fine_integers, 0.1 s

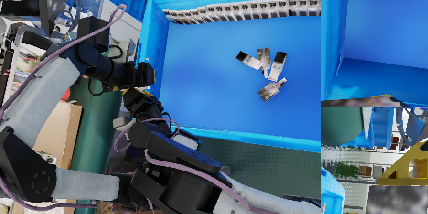R 276 253 226, 77 64 -9, 4 9 100, 24. L 294 241 232, -3 -2 -100, 10 -99 2, 82. Camera 147 -192 882, 11 48 -87, 6 -88 -47
27600,25298,22569,7889,17911,16050,2421,29415,24133,23250,31201,1578,-488,8185

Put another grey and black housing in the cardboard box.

27601,25310,22555,7892,17918,16055,1050,29416,24138,23237,31201,1585,-484,6602
